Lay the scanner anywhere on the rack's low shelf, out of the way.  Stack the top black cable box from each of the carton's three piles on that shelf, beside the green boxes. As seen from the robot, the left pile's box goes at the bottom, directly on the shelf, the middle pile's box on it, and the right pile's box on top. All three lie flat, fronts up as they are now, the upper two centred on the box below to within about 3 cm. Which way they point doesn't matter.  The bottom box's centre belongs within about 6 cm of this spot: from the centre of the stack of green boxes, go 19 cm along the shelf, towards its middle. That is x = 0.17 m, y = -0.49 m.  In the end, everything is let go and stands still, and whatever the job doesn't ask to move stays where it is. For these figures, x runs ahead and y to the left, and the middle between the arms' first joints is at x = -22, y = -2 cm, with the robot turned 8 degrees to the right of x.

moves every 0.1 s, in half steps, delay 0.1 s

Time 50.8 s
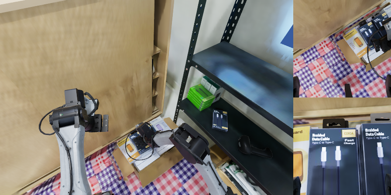C548 R489737370470583548584500554097 L442646340499590544600499503098

R477528511502506500500
R479526511504506500500
R480528509502506500500
R480528509
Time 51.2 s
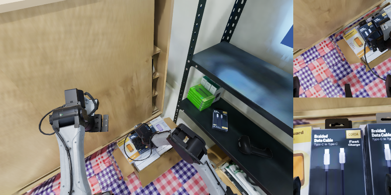C548 R487739370470583548585500553097 L442646340499590544600499503098

R482524509
R488520507
R490518507
R492518508
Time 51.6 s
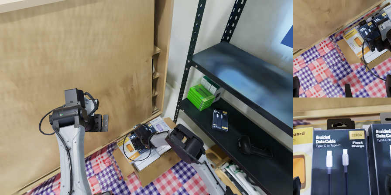C548 R486740370470583548585500553097 L442646340499590544600499503098

R492518508
R492518508
R492518508
R492518508
R494514506
R496506504
R496498504
